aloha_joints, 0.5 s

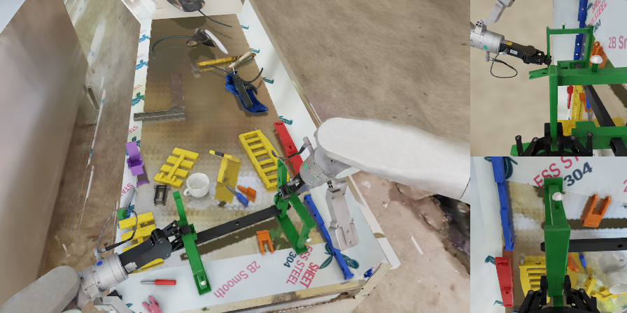R joints 122 32 -120 -89 -15 -43 50, 509 -121 126, 34 8 -94, -23 97 1, 22. L joints -78 71 104 -99 26 -32 29, 450 130 118, 40 -92 1, 0 -1 -100, 8. Camera 121 71 694, 68 -10 -73, -15 -99 0
[-1.364, 1.241, 1.821, -1.723, 0.447, -0.565, 0.515, 0.11, 2.128, 0.562, -2.087, -1.554, -0.258, -0.758, 0.872, 0.31]

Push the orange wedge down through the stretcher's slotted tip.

[-1.366, 1.241, 1.820, -1.728, 0.449, -0.563, 0.512, 0.33, 2.125, 0.558, -2.086, -1.548, -0.260, -0.762, 0.871, 0.59]
